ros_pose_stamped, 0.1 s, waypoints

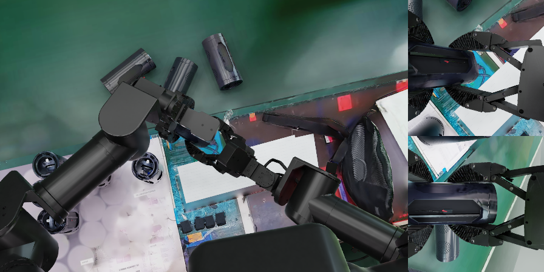R 368 0 84, 72 52 -46, 65 -74 17, 59. L 396 32 110, -3 -16 -99, -73 68 -9, 60. Camera 156 39 1206, 17 -5 -98, -26 -97 0
right_pose: {position: {x: 0.3677, y: 0.0002, z: 0.0839}, orientation: {x: -0.783, y: -0.339, z: -0.509, w: 0.115}}
right_gripper: {position: 0.0594}
left_pose: {position: {x: 0.3959, y: 0.0322, z: 0.1103}, orientation: {x: 0.393, y: -0.916, z: 0.068, w: 0.047}}
left_gripper: {position: 0.0597}

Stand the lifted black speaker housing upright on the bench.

right_pose: {position: {x: 0.3666, y: -0.0007, z: 0.0856}, orientation: {x: -0.782, y: -0.337, z: -0.512, w: 0.112}}
right_gripper: {position: 0.0882}
left_pose: {position: {x: 0.3948, y: 0.0329, z: 0.1103}, orientation: {x: 0.393, y: -0.916, z: 0.066, w: 0.051}}
left_gripper: {position: 0.0309}
